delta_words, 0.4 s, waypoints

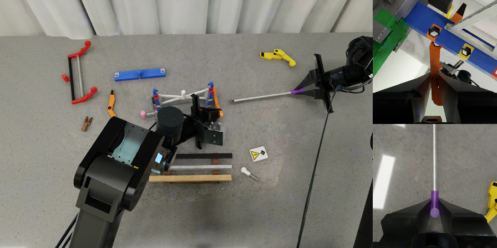R 343 700 393, -55 83 14, -14 -26 95, 11. L 91 678 311, 80 27 54, -8 -84 53, 10. Camera 761, 0 93 38, 100 0 0

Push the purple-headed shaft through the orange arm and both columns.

R close 11 L left 9 down 5 near 1 tipaway 2 ccw 1 tipleft 1 close 10
